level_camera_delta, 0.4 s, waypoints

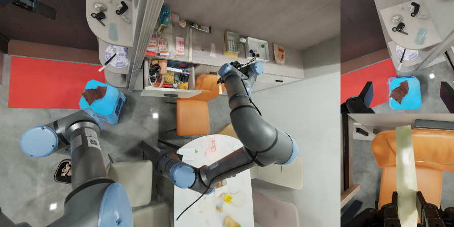R 713 832 334, 0 100 5, 99 0 11, 26. L -224 440 322, 15 87 47, 95 0 -31, 88. Camera 1086, 34 94 9, 94 -34 0

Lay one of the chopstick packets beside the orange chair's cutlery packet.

R583591329499504501480
